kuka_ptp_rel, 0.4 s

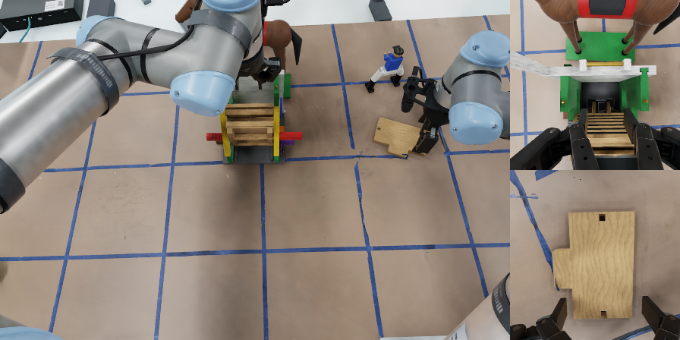R joints 73 -64 106 -133 -90 276, 591 -416 23, -1 0 -100, 93 -37 0, 87. L joints -111 -115 -82 -58 95 -18, 635 15 217, 26 -1 -96, -4 -100 0, 45. Camera 175 -20 791, 40 4 -91, -2 -100 -5

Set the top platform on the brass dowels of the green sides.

R: PTP_REL {A1 -0.05, A2 0.39, A3 0.19, A4 -0.58, A5 0.00, A6 -0.05}
R: GRIP(87.2)
L: GRIP(45.0)
